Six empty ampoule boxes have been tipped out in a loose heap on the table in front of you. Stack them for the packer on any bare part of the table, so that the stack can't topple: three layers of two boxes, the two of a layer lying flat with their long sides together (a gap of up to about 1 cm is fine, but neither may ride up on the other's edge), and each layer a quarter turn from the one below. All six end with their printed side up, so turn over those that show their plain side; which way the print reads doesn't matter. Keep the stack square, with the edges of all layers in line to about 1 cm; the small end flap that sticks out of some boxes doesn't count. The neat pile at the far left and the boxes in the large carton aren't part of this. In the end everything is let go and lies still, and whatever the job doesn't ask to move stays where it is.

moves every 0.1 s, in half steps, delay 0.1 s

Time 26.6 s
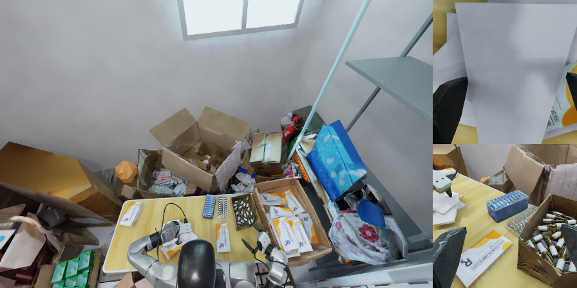C548 R529730311428519567569503573083e541731241 L436772318502599510527509404081e409707287

R467506501504484501500 L505502505504502499485
R467506501504484501500e512492502 L506502501502502498485
R467506501504482501500e516490501 L507490497500502498491
R467502501505482503500 L507480497500502500491
R467502503505484505500 L505470497500502500491
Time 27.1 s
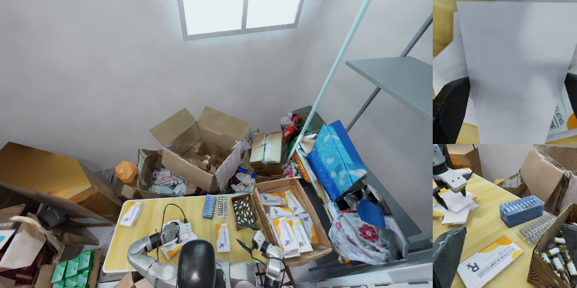C548 R522731312420517558559501581083e543731243 L436771319502599513527512404076e408707287

R467502501505484503500 L503468496
R467506501504484503500 L503468496501502496490
R469506502504484501500e512496511 L509470496502504492490
R467506501504482503500e516496513 L513470497504506482490
R467504501504482503500 L519468498508508473490
